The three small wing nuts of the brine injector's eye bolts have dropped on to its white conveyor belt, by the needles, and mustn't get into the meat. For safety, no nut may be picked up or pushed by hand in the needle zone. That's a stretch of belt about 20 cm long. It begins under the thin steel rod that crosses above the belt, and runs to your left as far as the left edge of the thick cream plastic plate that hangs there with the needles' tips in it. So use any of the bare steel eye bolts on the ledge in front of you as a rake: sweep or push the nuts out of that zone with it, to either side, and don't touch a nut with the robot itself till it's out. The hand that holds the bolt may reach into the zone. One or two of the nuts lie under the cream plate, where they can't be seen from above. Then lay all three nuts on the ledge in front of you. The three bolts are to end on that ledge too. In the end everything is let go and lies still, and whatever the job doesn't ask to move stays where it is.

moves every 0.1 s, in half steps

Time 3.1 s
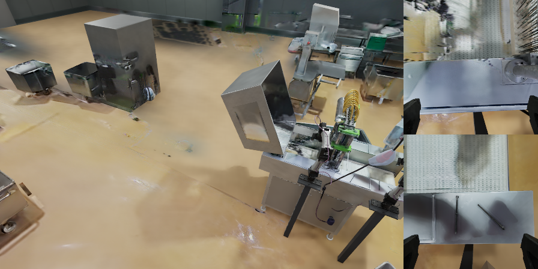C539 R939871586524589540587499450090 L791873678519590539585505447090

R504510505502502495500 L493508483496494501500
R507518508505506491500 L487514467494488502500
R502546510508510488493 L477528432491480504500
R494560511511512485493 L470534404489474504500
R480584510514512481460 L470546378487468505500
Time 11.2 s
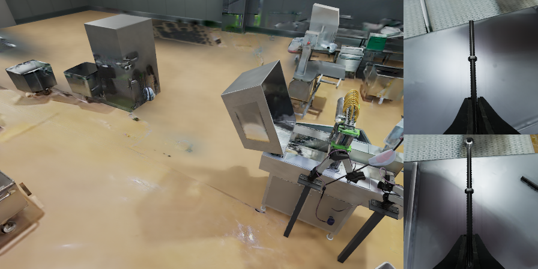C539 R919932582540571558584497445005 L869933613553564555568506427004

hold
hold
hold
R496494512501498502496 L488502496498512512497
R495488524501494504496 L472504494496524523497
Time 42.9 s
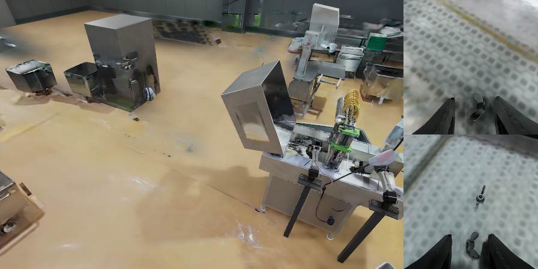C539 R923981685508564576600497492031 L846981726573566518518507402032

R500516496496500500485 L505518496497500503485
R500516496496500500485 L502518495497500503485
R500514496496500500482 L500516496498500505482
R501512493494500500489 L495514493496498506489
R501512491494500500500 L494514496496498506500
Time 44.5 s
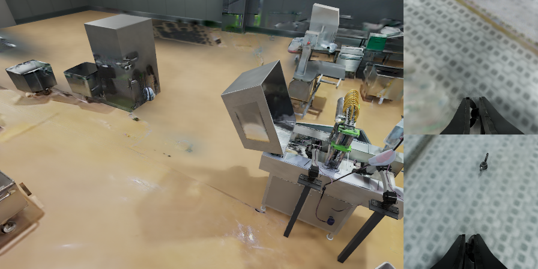C539 R921981675506570571600498493007 L841981721570571513517501402007

R510430526514500497500 L505432524512502493500
R510430526514502497500 L506432526512502493500
R510434526514502497500 L507434527512502493500
R507448523510500498500 L506444526512502493500
R505472513506500500500 L504466516506502493500
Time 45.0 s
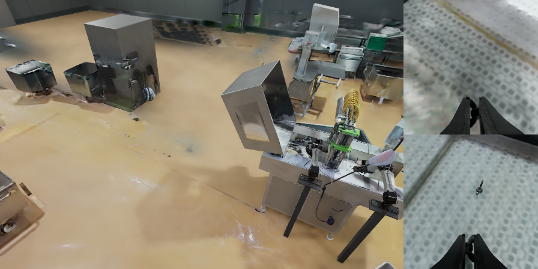C539 R922973679507566575600497493007 L841974724571569516517506402007

R503494503 L501488504
R500506500 L501504497
R497506499 L502506495
R497506499 L503506497
R497506499 L501506497
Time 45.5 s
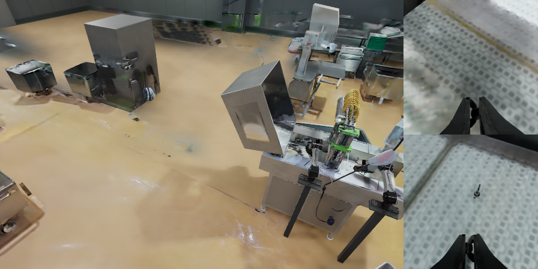C539 R923972679508566575600497493007 L841972725572567516517506402007

R497506499 L501508497
R498506501 L501508497
R497506499 L500508500
R497506499 L500508500
R497506499 L499508498
R497506499 L499510496
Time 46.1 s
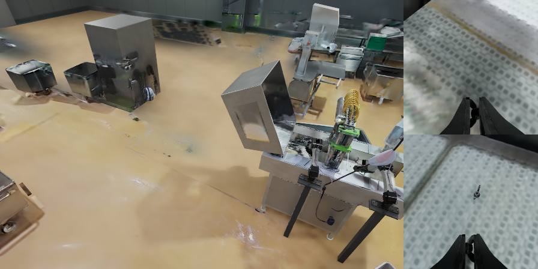C539 R923972679508565575600497493007 L842971725572567516516506402007

R497506499 L498512494
R497506499 L498512494
R497506499 L498510494
R497506499 L499506496
R497506499
R499506498
R499506498
R498490494 L495484498501494502500
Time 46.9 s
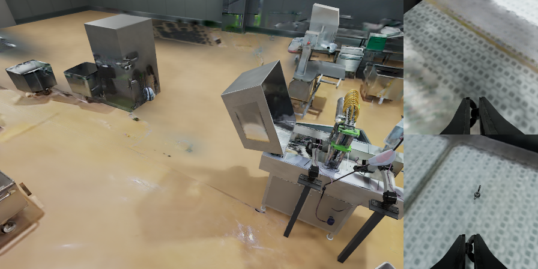C539 R923972679507565575600497493007 L841973725572567516516505401007

R494474490500504500500 L487470494501488502500
R486442476 L472434483499478503500
R480404467503506501500 L463386489503468503500
R470346463509508501500 L452330493510460503500
R463308463515510500500 L444302495515452500500
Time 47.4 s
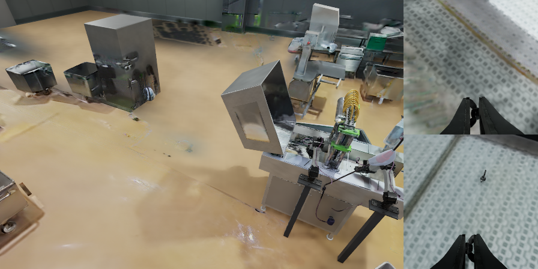C539 R918964670507568573600498492007 L834964713567572518528497404007

R454308441515510500500 L429310473513448501500
R448330420509508501500 L421330454509444505500
R443368391503508501500 L417362432507442506500
R440394373498508501500 L413382419507440506500
R437426359496506500500 L416416398509442505500
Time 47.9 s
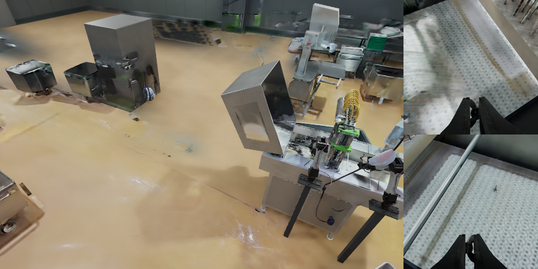C539 R907935656507562578600500492007 L821937701558573536553500415007

R434448352497504497500 L422442391512442504500
R442480362497502497500 L440474395512450502500
R449506369494500496500 L455494406514458498500
R467520403497500497500 L471502438516466496500
R477524427 L481504458517474495500
